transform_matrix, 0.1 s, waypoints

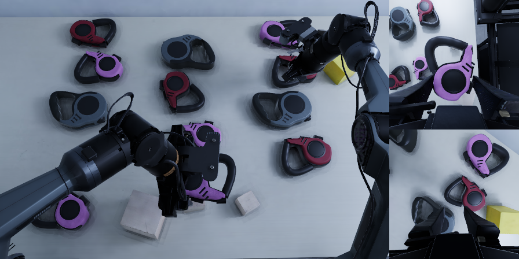R 500 -275 84, 20 15 -97, 58 -82 -1, 45. L 185 5 189, -1 -33 -94, -100 8 -1, 84. Camera 1 5 851, 40 -2 -92, 0 -100 2
right matrix: 0.794 0.576 0.196 0.500 0.556 -0.817 0.153 -0.275 0.248 -0.012 -0.969 0.084; gripper: 0.045
left matrix: -0.079 -0.997 -0.014 0.185 -0.939 0.079 -0.335 0.005 0.335 -0.014 -0.942 0.189; gripper: 0.084

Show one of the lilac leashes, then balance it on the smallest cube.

right matrix: 0.795 0.573 0.199 0.500 0.555 -0.819 0.144 -0.275 0.246 -0.004 -0.969 0.083
left matrix: -0.179 -0.983 -0.046 0.188 -0.924 0.184 -0.334 -0.048 0.337 -0.017 -0.941 0.163; gripper: 0.044
